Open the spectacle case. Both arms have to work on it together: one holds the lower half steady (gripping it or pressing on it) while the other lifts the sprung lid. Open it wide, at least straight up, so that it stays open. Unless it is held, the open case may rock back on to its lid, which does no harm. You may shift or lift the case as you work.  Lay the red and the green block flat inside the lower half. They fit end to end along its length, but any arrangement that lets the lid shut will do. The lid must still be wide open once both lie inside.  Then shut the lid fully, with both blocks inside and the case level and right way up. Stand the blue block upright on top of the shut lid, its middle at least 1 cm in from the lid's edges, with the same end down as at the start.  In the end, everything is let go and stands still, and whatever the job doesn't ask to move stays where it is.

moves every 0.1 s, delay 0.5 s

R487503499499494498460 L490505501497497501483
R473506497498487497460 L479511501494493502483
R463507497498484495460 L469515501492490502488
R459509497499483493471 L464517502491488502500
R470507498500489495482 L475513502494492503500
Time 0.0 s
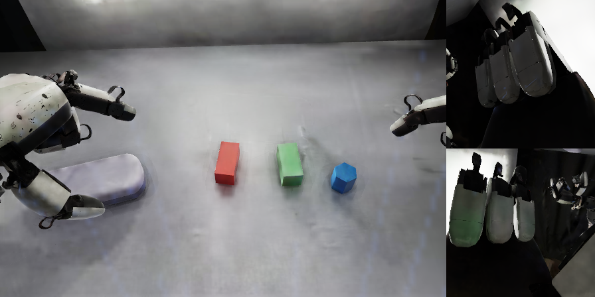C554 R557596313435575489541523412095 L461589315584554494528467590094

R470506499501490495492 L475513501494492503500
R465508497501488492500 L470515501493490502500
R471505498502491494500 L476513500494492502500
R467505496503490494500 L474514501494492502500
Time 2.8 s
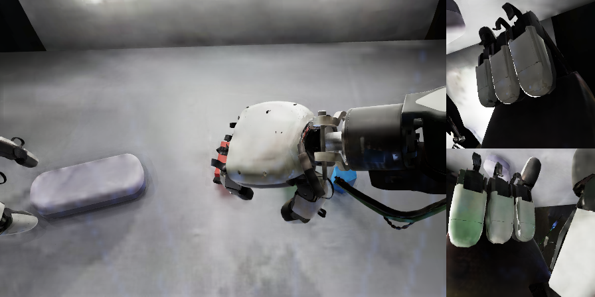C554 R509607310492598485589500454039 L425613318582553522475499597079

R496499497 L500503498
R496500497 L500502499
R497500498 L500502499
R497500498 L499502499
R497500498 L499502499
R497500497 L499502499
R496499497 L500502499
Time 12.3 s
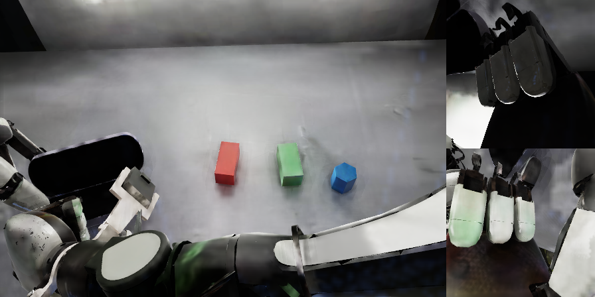C554 R454618302513588545599492487038 L431611317589546504470550581087

R539498521496499502519 L496496499507491505463
R540501519494499503514 L497495499507490506473
R529502513495501502509 L498496499505493503490
R530503514495501500507 L500496499505493502500
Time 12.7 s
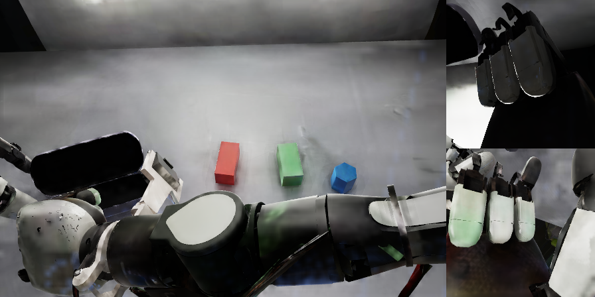C554 R461608300496593537600505499038 L427609316581553524454532583088

R533503516495500500505 L500495500506491504500
R538501519496499500505 L501494500507489504500
R529502516497501500500 L502496500505493502500
R530503516497501499500 L503497500504493502500
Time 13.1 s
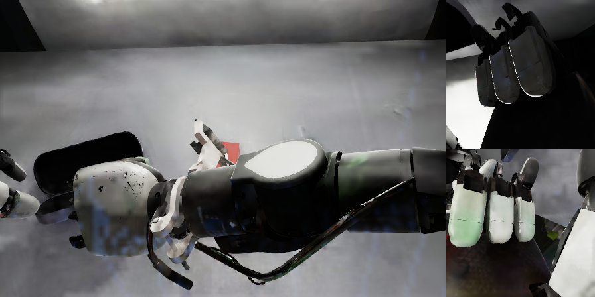C554 R472606307491594534600509503048 L427608315574555538443522579056

R532503515495499499500 L504496500505490502500
R537502517494499499500 L506495500506488502500
R528501515497501499500 L505498499503493501500
R530501517497501499500 L503500500
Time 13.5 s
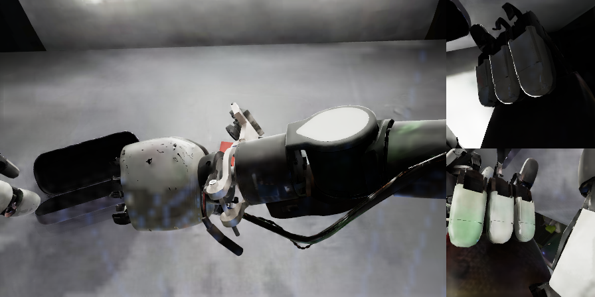C554 R482605312489595528599510503050 L426606316567554550434514574056

R532501516495500499500
R536501517494499499500
R527501515497501498500
R527500515497501498500
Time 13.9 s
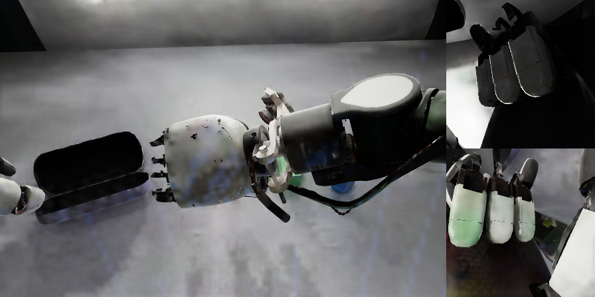C554 R493606317489597523599510504050 L428604316559552561425508566055

R525500513495500499500
R524500511495499499500
R523501513497501498500
R518500509497501499500
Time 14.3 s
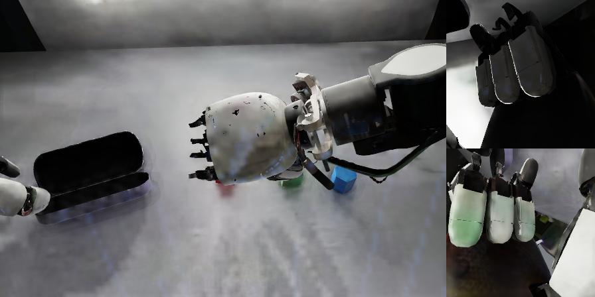C554 R503606323490598517599509505050 L429605315559552562425508565055

R512503506496500499500
R509506504496499499500
R506508504496499498500
R503508500496499499500
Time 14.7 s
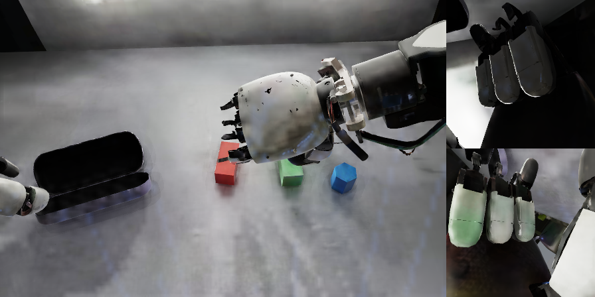C554 R512606327492599512600507505050 L429605315559552562424508565055

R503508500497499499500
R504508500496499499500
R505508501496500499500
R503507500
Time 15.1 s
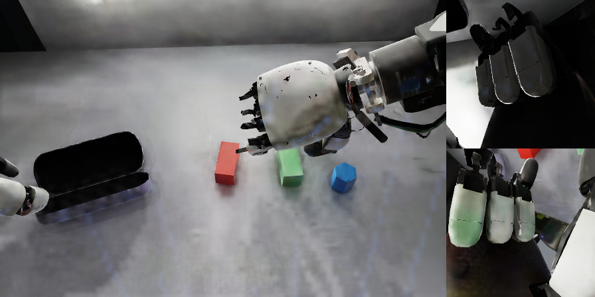C554 R517607330494599508600505504050 L429605315559552562424508565055

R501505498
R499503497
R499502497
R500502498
